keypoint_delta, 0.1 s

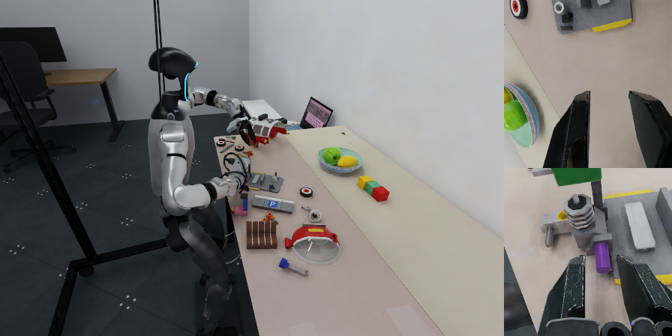R -35 545 799, 22 43 88, 93 17 -32, 21. L -1 473 971, 45 79 -41, -70 60 39, 27. Camera 587, 0 53 85, 100 0 0

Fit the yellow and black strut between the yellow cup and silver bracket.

R500500500496499502504500499 L486502498499504510493499490
